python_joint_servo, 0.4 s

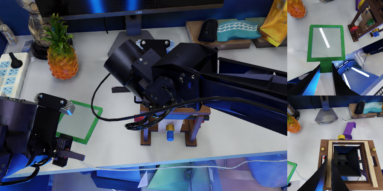R joints 39 98 86 -49 33 46, 385 -117 197, 63 -18 -76, -27 -96 0, 10. L joints -33 84 61 -31 -2 1, 332 109 140, 48 -29 -83, -52 -86 0, 26. Camera 71 -12 607, 59 -15 -80, -25 -97 0
right.servo_j([0.686, 1.704, 1.500, -0.855, 0.582, 0.801])
right.gripper.move(0.010)
left.servo_j([-0.575, 1.460, 1.069, -0.545, -0.039, 0.024])
left.gripper.move(0.026)

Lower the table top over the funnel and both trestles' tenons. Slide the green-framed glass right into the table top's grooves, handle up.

right.servo_j([0.686, 1.707, 1.482, -0.837, 0.582, 0.801])
right.gripper.move(0.000)
left.gripper.move(0.000)
